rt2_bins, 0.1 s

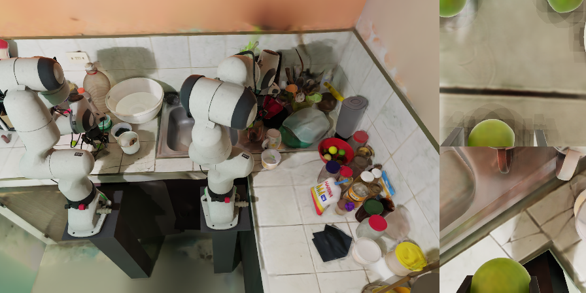R 300 -465 244, -15 16 -97, -58 -82 -4, 44. L 367 349 18, -1 0 -100, 3 -100 -1, 58. Camera -599 -267 1189, 62 -3 -78, -5 -100 0

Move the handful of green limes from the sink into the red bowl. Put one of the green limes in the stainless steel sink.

0 126 119 126 128 129 118 243 128 128 128 128 128 128 119
